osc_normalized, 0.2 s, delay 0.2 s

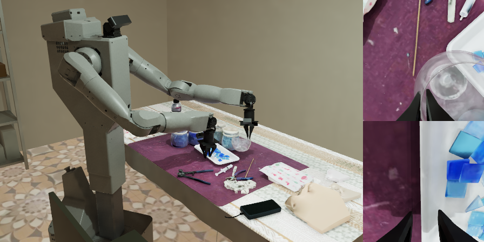R 582 120 24, -3 1 -100, 69 73 -1, 28. L 791 208 131, 10 -34 -94, -99 -7 -8, 6. Camera 1049 -1593 876, -32 88 -34, 94 34 0

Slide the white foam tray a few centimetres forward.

[0.000, 0.000, 0.000, 0.004, -0.001, 0.002, 0.73, 0.000, 0.000, 0.000, 0.000, 0.000, 0.000, 1.00]
